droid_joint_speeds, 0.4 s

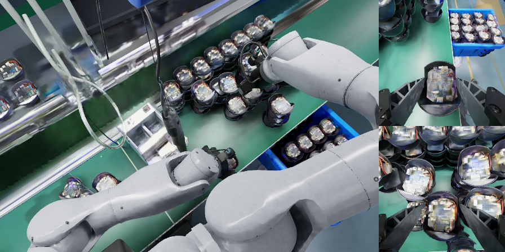R joints -50 21 18 -98 92 41 11, 284 -552 130, 31 -3 -95, -8 -100 0, 70. L joints 38 -106 10 -85 -73 53 23, 139 -333 47, -2 -54 -84, -100 1 1, 58. Camera 45 -114 841, 32 -24 -92, -61 -79 -1

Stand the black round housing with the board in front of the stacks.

[-0.01, 0.00, 0.01, 0.00, 0.00, 0.00, 0.00, 0.15, -0.10, -0.37, 0.23, 0.74, 0.11, -0.32, -0.46, 0.42]
